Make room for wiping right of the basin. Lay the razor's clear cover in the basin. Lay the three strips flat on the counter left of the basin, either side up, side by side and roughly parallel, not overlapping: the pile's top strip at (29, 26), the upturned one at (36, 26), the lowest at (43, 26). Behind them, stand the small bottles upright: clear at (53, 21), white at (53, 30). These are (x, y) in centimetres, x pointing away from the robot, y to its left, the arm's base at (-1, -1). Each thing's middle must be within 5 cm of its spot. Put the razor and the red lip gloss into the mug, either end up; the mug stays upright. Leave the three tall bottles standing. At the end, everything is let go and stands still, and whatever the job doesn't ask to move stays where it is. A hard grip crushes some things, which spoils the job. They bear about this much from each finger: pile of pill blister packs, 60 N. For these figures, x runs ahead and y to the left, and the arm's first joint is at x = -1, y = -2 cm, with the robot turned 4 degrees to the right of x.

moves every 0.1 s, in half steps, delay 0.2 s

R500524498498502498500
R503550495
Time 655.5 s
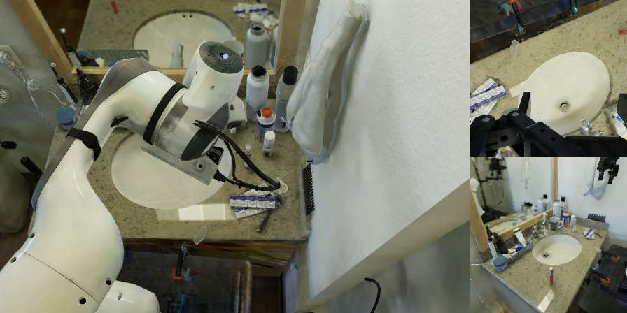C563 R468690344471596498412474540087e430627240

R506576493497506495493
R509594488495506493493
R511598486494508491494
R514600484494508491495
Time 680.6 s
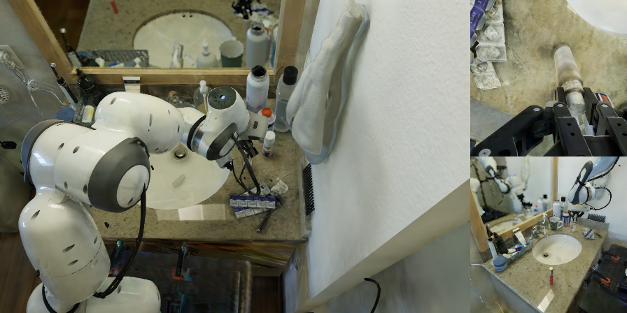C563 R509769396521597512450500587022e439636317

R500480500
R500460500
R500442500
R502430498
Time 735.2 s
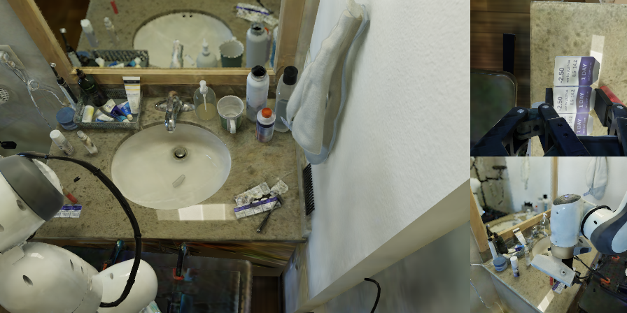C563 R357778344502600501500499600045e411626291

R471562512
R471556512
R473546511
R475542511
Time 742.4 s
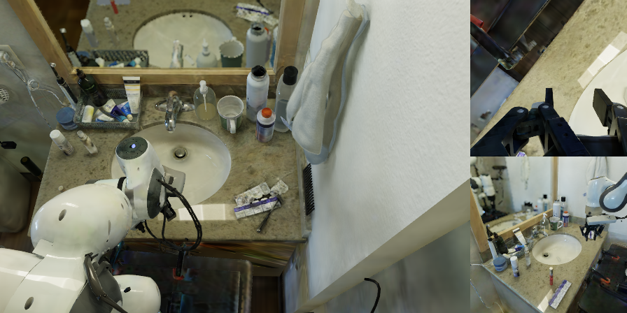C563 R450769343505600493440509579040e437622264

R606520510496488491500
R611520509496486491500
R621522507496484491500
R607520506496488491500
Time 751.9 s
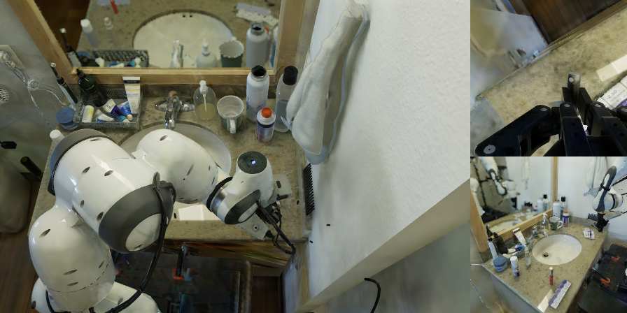C563 R519785342513599492418515555012e451632305

hold
hold
hold
hold
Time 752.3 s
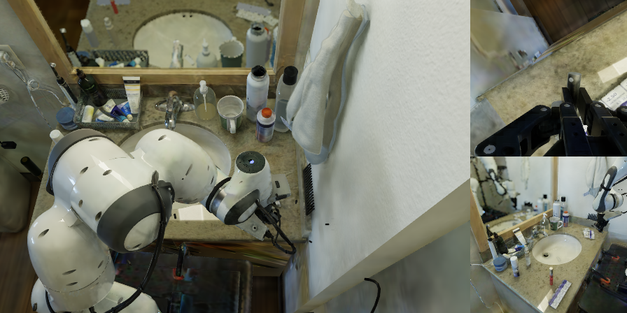C563 R519784341514599491418517554012e451632305

R504502499
R502504500
R502504500
R502504500
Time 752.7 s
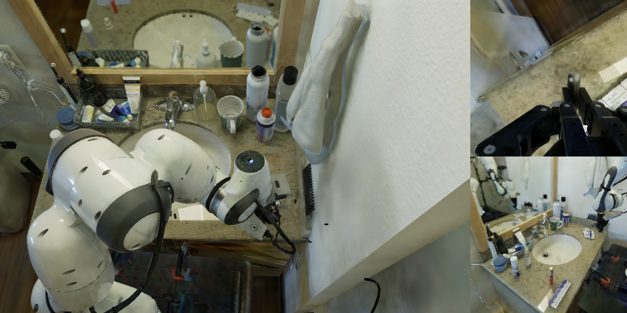C563 R519784341514599490418517555012e450632305

R500492510495492495490
R498482518492484490490
R493464533487474485490
R488448547483468482490
R486434554480464479490
R488426559480462479490
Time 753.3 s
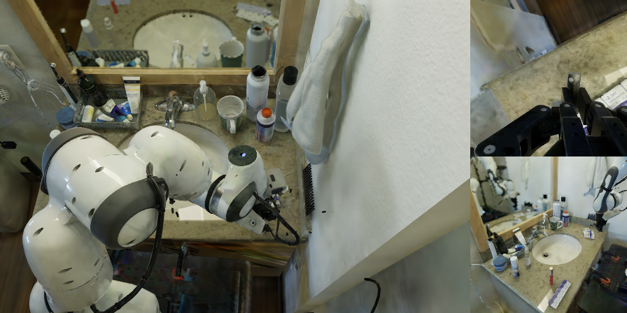C563 R518782344522596486414526543012e447631305

R490422559478460479490
R492422558478460479490
R492422558478458477490
R492422558478458477490
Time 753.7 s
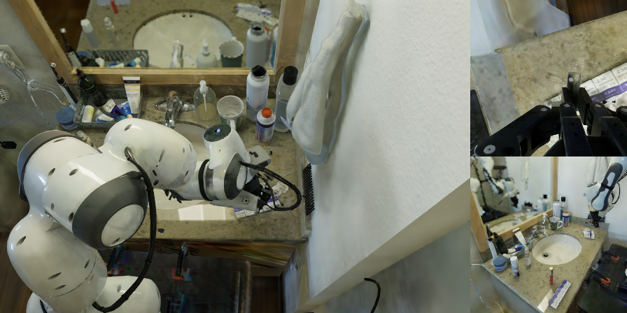C563 R516771353539590480411542517012e440629303

R490422557478458477490
R490422557480458479490
R490424559480458479490
R488424559478458479490
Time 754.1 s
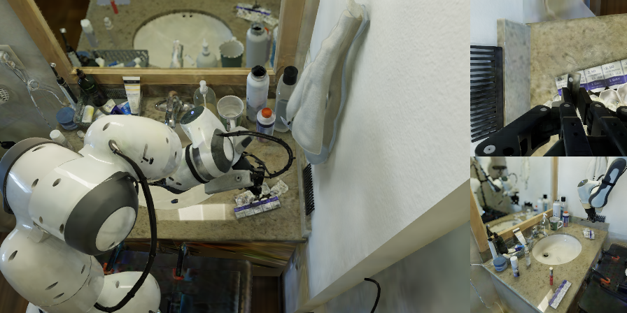C563 R515762360553582479415553495012e438627300

R485426560476458479490
R481428561476456479490
R480432565474454480490
R480436565474454480490
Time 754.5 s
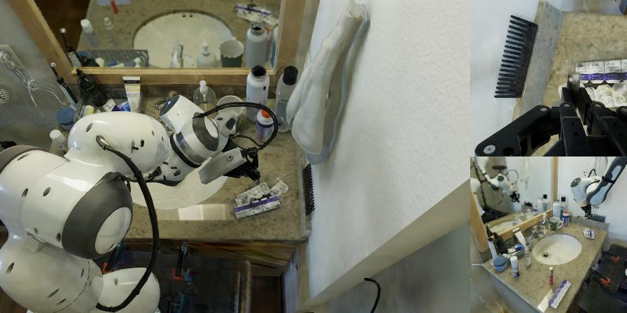C563 R513752368567572482426561473012e435626298

R480440565472454480490
R480444565472454480490
R479448569470454479490
R479452571470454479490
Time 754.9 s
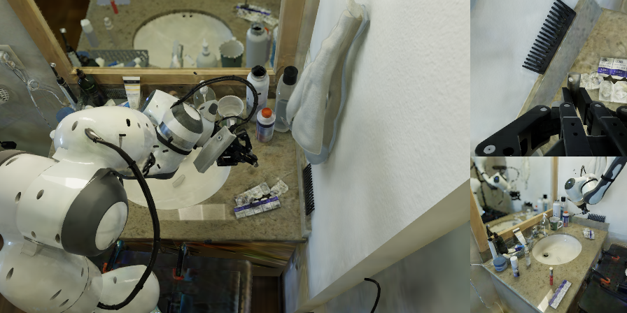C563 R511744377578562490443565450012e434626297

R476458575470454479490
R476464577470454479490
R475470581468454479490
R476476583468456477490
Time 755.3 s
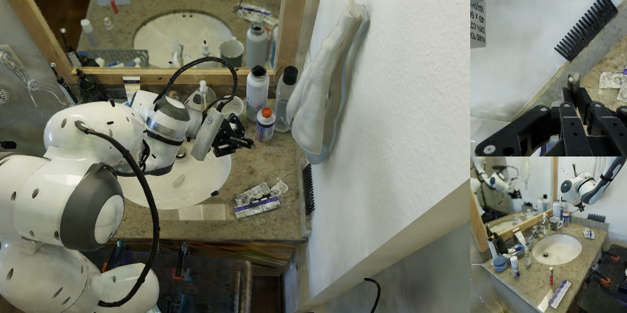C563 R508737387586552502463563432012e432626298

R477484587467456475490
R477490589467456475490
R474498593467456475490
R472504594467456475490
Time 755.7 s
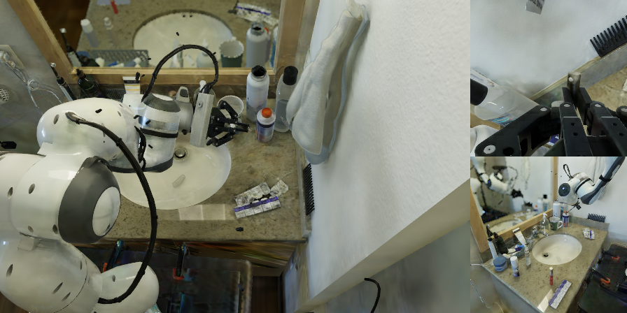C563 R505733397590542516488557419012e429627300

R471508598468454477490
R471512600468454479490
R473514599466454478490
R475516597466456478490
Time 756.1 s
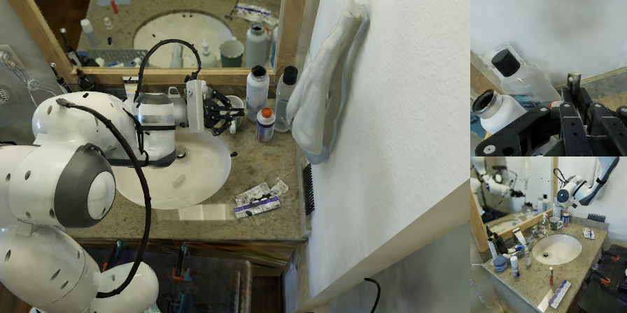C563 R502731411589531532517544412012e426629306

R477518597466456476490
R482520596466456476490
R487522598466456478490
R495524593468458479490
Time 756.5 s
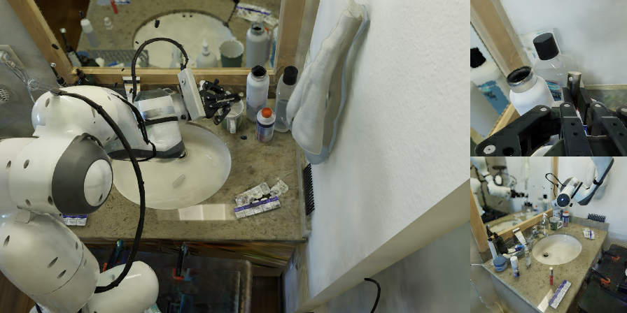C563 R499731422585525546538531413012e424632311

R501524572472470486490
R505524562474474486490
R502524556476476489490
R501524553478478489490
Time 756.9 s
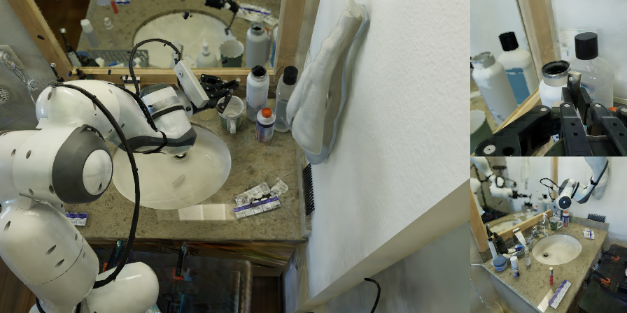C563 R498731433578522558555518419012e423635316

R502524547479480492490
R502526537481486494490
R502526531482488496490
R502526529484488497490
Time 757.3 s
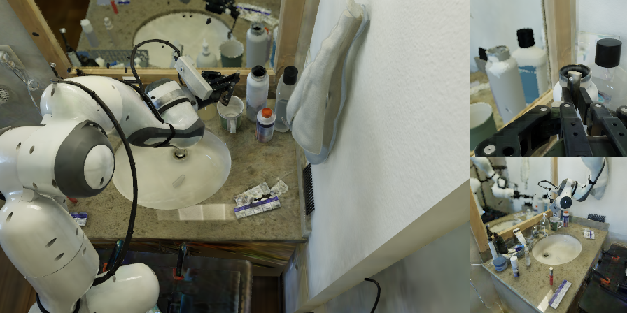C563 R499731439574521564564509424012e423637319

R500524529484488497490
R502524527484488497490
R502526527484488497490
R501526523486490497490
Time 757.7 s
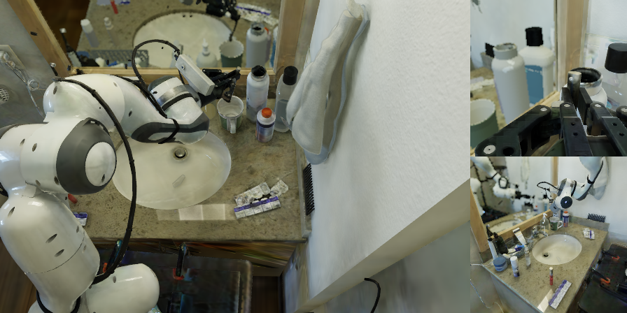C563 R499731442571521567568505427012e423638321

R501526516488494499490
R498526512489496502490
R496526509489498502490
R496526507489498502490
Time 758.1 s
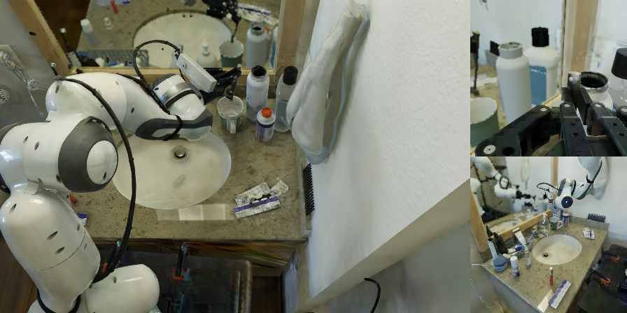C563 R500731444570521569570502428012e423639322

R497526505491498502490e512506509
R499520506491498502490e513506507
R501514504493500503490
R502506502
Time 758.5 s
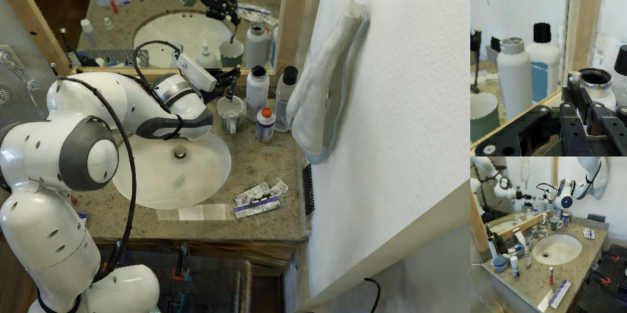C563 R499733444569523569571500429012e424640323

hold
hold
R497502497
hold
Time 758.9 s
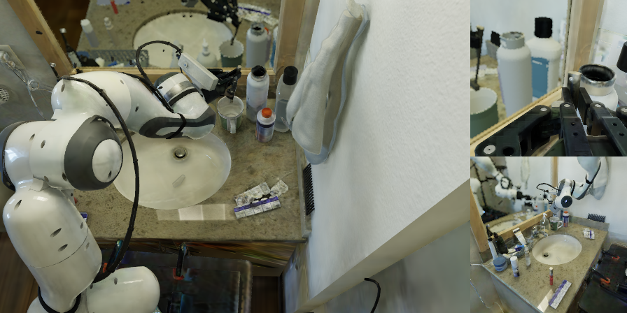C563 R500734445568525569571499430012e425640323

hold
R501498496
hold
hold
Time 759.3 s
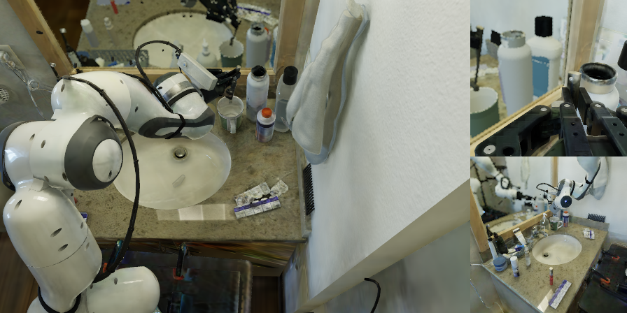C563 R499734445569525568571500429012e425640323

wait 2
R499520496
R499544494
R497568493
R495586493
R495592495
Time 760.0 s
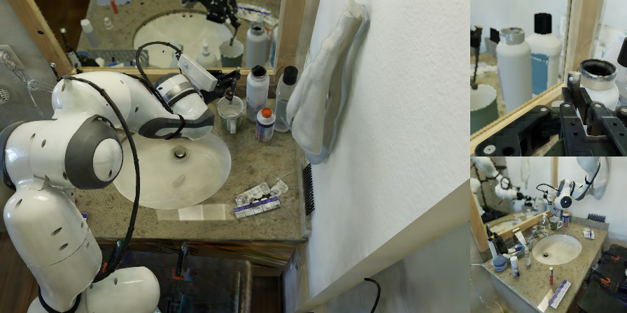C563 R499738444569526568570498429012e424642325

R495592497506498499490
R496564501508498500490
R497556503508496500490
R496546507508496500490
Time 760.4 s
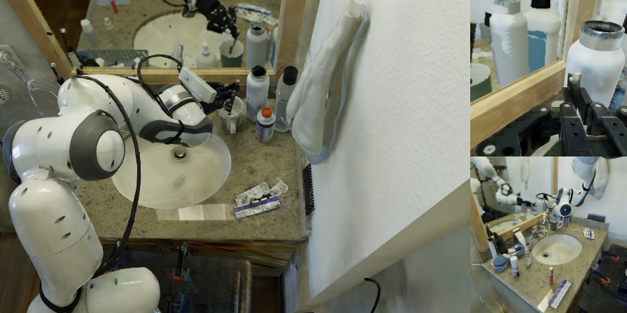C563 R498752442570527566569498428012e423647330

R496540509508496500490
R498532512508494500490
R497528514508494500490
R497524514506494499490
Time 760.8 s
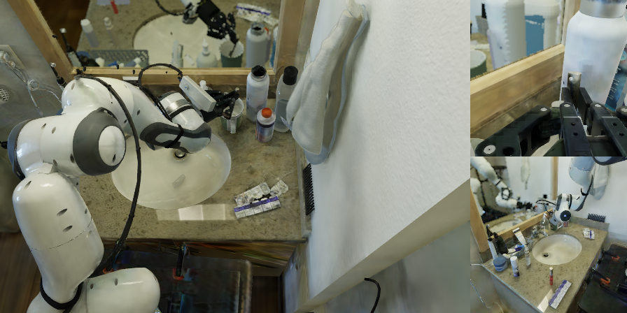C563 R498759441570527566569498428012e422651333

R497522514506494499490
R497520516508494500490
R497520516508494500490
R497520514508494500490
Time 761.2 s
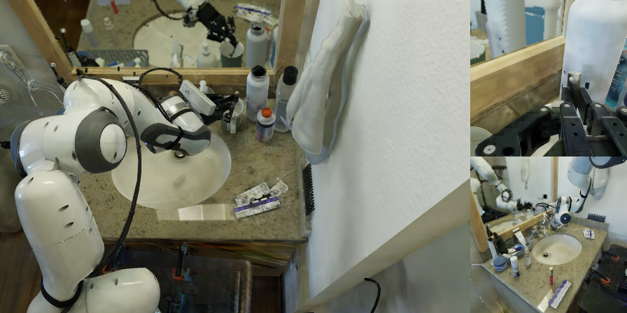C563 R498762441570527566569498428012e422653335

R499518514506494499490
R499512514506494499490
R499506516508494500490
R499502516508494500490
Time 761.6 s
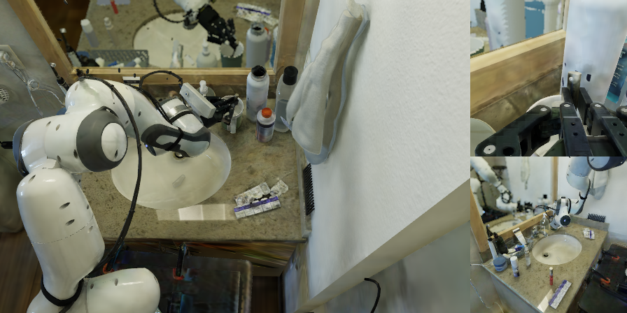C563 R498765441570527566569498428012e422654336

R497500516508494500490
R497500516506494499490
R497500514506494499490
R498502512506496501490
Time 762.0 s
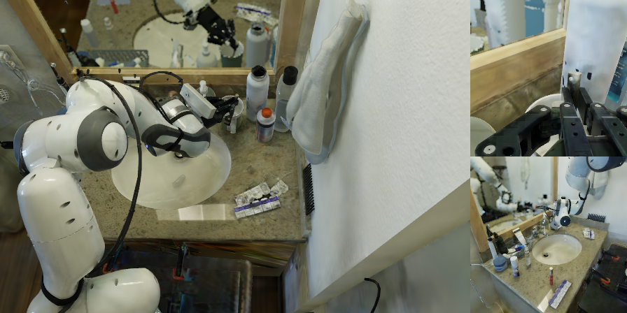C563 R498765441570526567570498428012e421655337

R500502508
R501502504
hold
hold
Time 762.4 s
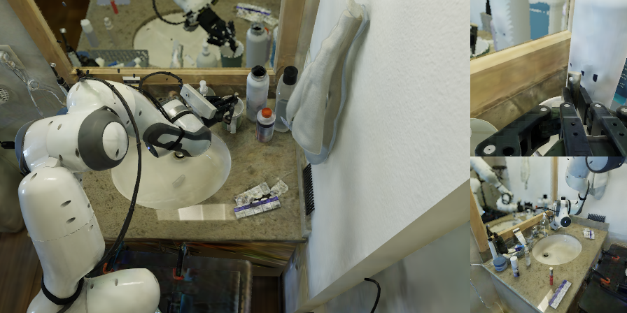C563 R498765443569524569571500429012e421656337

hold
hold
R498498498500500500518
R498498498500500500518
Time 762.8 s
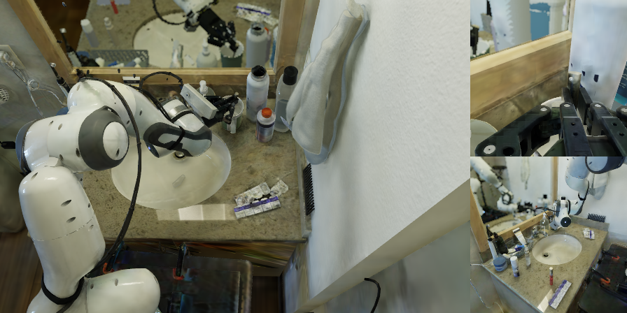C563 R498765443569524569571500429012e422656337

R498498498500500500518
R498498498500500500510
hold
hold
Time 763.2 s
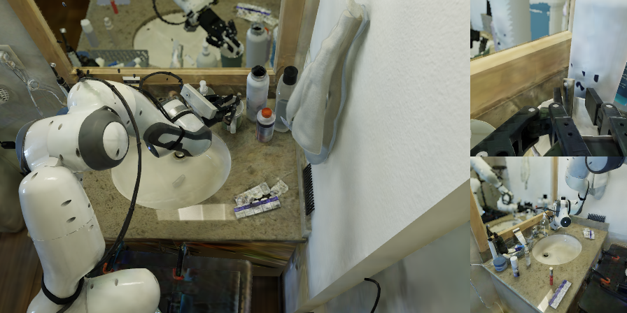C563 R498765443569524569571500429030e422656337

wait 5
R487476485
R473454474
R452444457499504504500
R433442441498506508500
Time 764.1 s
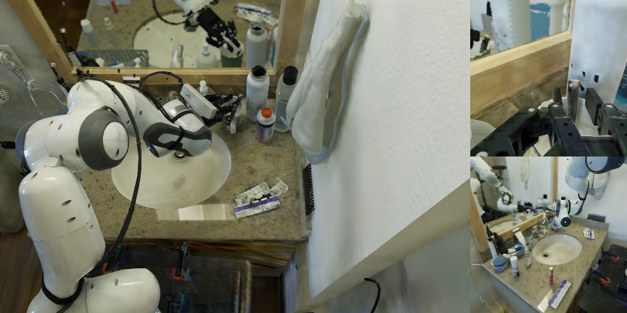C563 R497764443568524569571501429030e421654336

R432446434496510507500
R428462425493518515500
R426476423492526521500
R437486431491524523500
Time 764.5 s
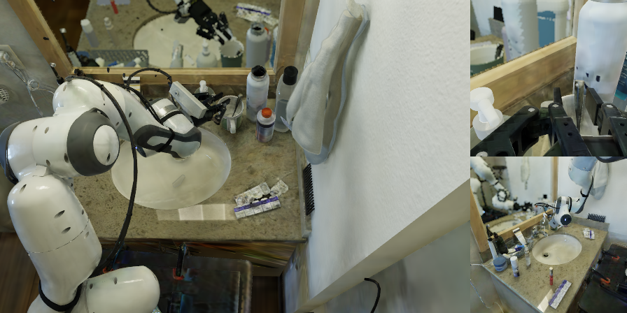C563 R487757438568527568569505428030e419647329

R431494432491524525500
R428500434490524527500
R421502430489524530500
R440500446491516523500
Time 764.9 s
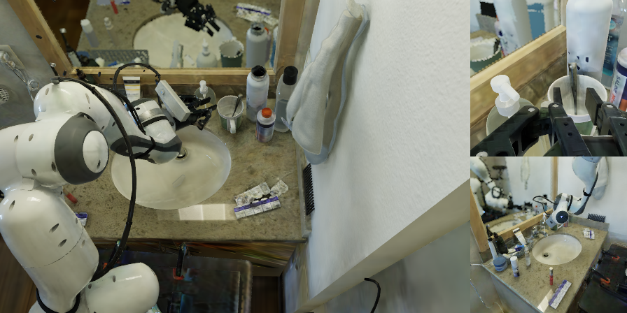C563 R475756429573536558557513419030e417640322

R438498446491516523506
R435500441491518525506
R424500435492522529505
R439498450491516523500
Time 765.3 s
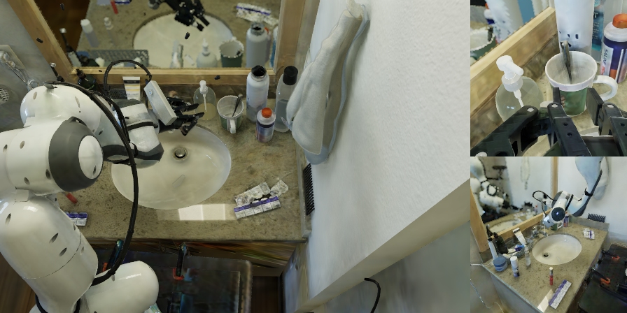C563 R467756424573544552550517415036e417637317

R435496447491516523500
R434498443493518525500
R423498437492522527500
R441496451492516521500
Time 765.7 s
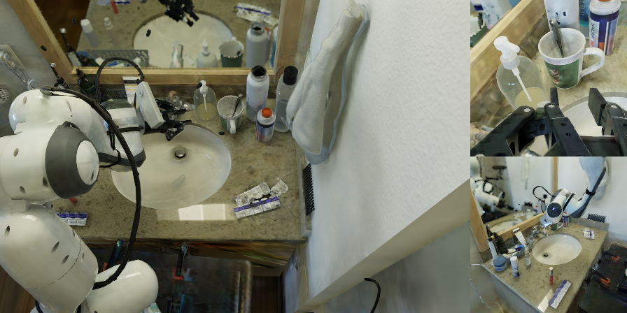C563 R455757417571555544538522410036e417633312

R439494448492516521500
R436496446493518523500
R425498437492522527500
R441494451493516521500
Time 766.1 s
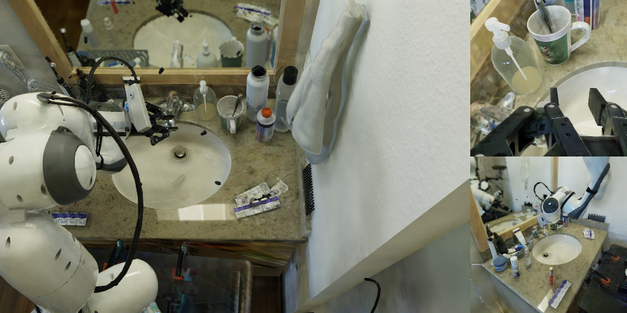C563 R446757411568563537527525407036e417631308

R437494448492516521506
R434496445493518523506
R423498439492520527500
R441496453493514521500
